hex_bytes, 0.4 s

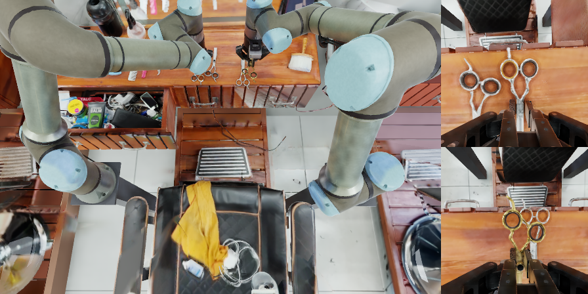R 115 890 665, 0 100 0, -100 0 1, 14. L -106 936 686, 0 100 -1, -100 0 6, 18. Camera 950, -1 95 32, 100 1 0

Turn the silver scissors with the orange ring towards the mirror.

800800800800800800FF880D8167248027F9803C04
